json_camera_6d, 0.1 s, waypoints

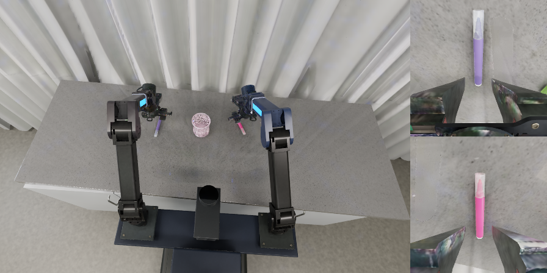R 184 -89 1129, -10 24 97, -94 30 -17, 40. L -242 -98 1131, 3 23 97, -99 -14 7, 41. Camera 1015, 1 -45 -89
{"right": {"position": [0.184, -0.089, 1.129], "rotation": [0.327, 0.925, -0.193, -0.940, 0.298, -0.165], "gripper": 0.040}, "left": {"position": [-0.242, -0.098, 1.131], "rotation": [-0.149, 0.964, -0.221, -0.988, -0.137, 0.067], "gripper": 0.041}}

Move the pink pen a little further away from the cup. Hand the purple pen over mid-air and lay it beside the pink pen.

{"right": {"position": [0.184, -0.086, 1.134], "rotation": [0.323, 0.927, -0.191, -0.942, 0.295, -0.162], "gripper": 0.040}, "left": {"position": [-0.242, -0.097, 1.137], "rotation": [-0.149, 0.965, -0.214, -0.988, -0.137, 0.066], "gripper": 0.040}}
